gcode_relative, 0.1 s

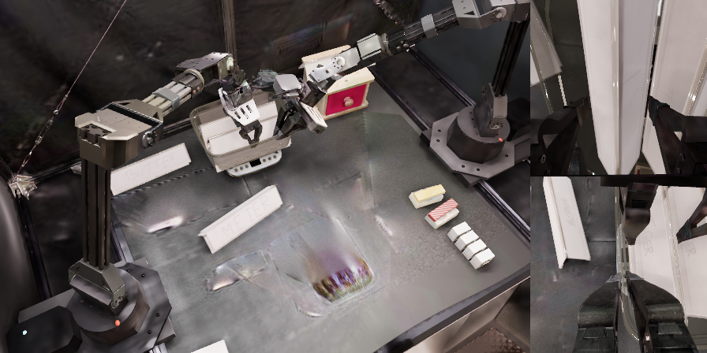R 198 -8 117, 3 71 -71, 100 -5 -1, 3. L 250 49 92, -17 -15 -97, 99 -5 -16, 62. Camera -388 331 928, 50 -26 -82, -46 -89 0

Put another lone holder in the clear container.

T1 G91 G1 X0.0 Y0.0 Z0.0 A0.0 B0.0 C0.0 S0.0
T2 G91 G1 X0.1 Y-0.2 Z0.4 A0.0 B0.0 C0.0 S20.4
